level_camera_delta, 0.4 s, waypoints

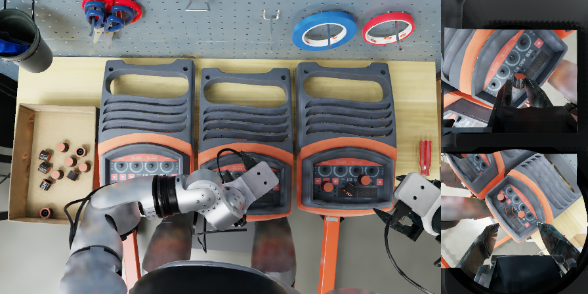R 298 696 -20, -42 85 32, 61 1 79, 69. L 25 758 -14, 20 97 14, 57 0 -82, 21. Camera 855, -2 99 10, 100 2 0

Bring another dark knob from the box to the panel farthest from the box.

R500500500500500500501 L501501501501500499511
